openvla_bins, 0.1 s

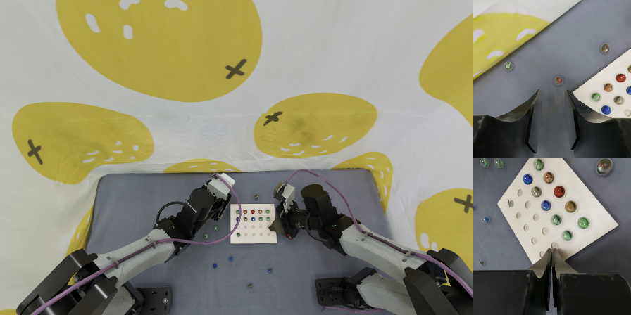R 113 218 808, -76 10 64, 54 -45 71, 1. L -47 124 815, 48 -40 78, 81 55 -21, 30. Camera 851, 1 -41 -91

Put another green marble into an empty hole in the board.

128 128 128 128 128 128 6 123 119 134 128 127 126 87
